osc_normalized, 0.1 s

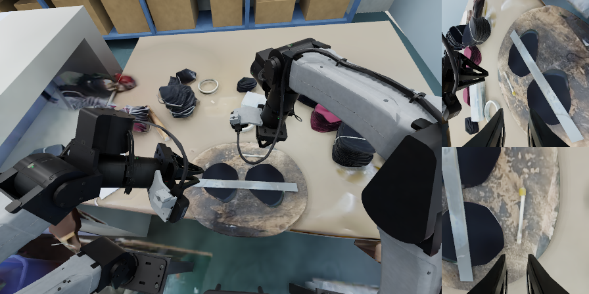R 357 -28 107, -7 16 -98, 99 10 -5, 20. L 204 113 182, 31 -72 -62, -62 34 -71, 24. Camera 55 -1 556, 51 16 -85, 17 -98 -9

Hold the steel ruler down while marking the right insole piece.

[-0.001, 0.000, -0.004, 0.000, 0.000, 0.000, 0.58, 0.000, 0.000, 0.000, 0.000, 0.000, 0.000, 0.51]
